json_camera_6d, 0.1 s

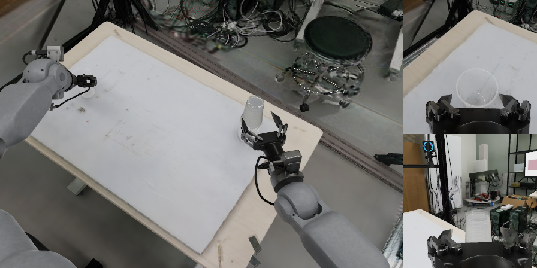R 160 -54 1000, -22 -73 65, 97 -19 12, 87. L -406 -176 1190, -1 -10 99, 100 -2 0, 87. Camera 1004, 0 -53 -85
{"right": {"position": [0.160, -0.054, 1.000], "rotation": [-0.034, -0.657, -0.753, 0.975, -0.188, 0.121], "gripper": 0.087}, "left": {"position": [-0.406, -0.176, 1.190], "rotation": [-0.024, -0.994, -0.105, 1.000, -0.024, 0.003], "gripper": 0.087}}

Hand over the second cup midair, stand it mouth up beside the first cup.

{"right": {"position": [0.158, -0.071, 1.016], "rotation": [-0.039, -0.664, -0.747, 0.975, -0.190, 0.118], "gripper": 0.088}, "left": {"position": [-0.406, -0.176, 1.157], "rotation": [-0.021, -0.994, -0.111, 1.000, -0.021, 0.002], "gripper": 0.087}}
